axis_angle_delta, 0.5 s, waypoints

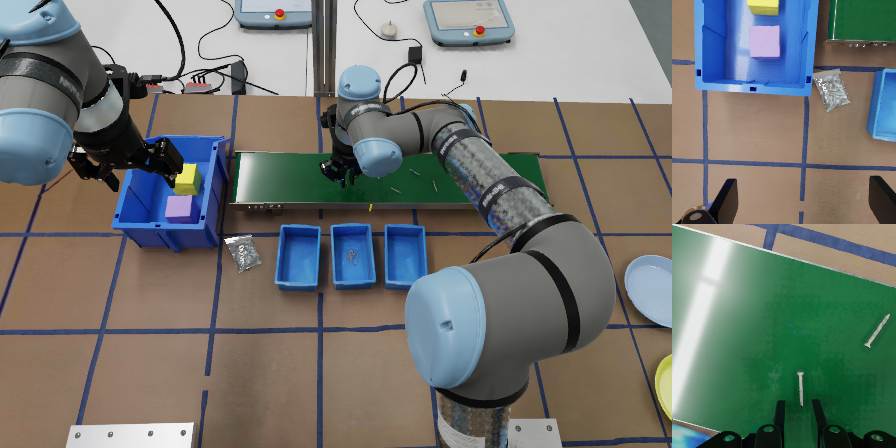R 651 -71 30, 0 0 -100, 28 -96 0, 20. L 461 277 306, 1 -1 -100, 6 -100 1, 88. Camera 77 -17 915, 46 -3 -89, -1 -100 2

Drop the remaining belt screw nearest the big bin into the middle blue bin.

right position: 1.1 0.0 -0.7; rotation: 0.00 0.09 1.00 3.0; gripper: 2.1
